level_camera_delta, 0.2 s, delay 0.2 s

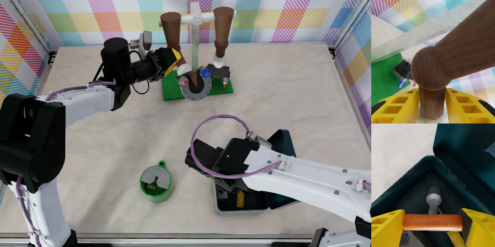R 139 626 212, 34 85 40, 76 -1 -64, 64. L -42 521 511, 84 16 52, 33 -91 -26, 30. Camera 701, -2 87 49, 100 2 0

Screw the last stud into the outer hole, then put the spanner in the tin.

R486507494502500503498 L500500500500500500470
